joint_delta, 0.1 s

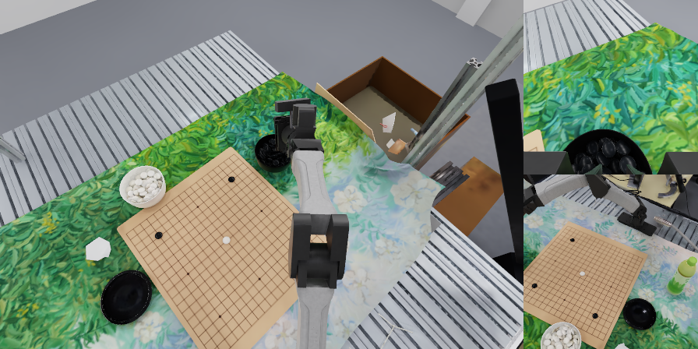R joints -39 144 124 -19 -16 -5, 527 -371 81, 76 -26 -60, -39 -92 -10, 26. Camera 150 -2 805, 39 -30 -87, -61 -79 0

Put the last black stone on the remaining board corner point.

R497507511488497502501
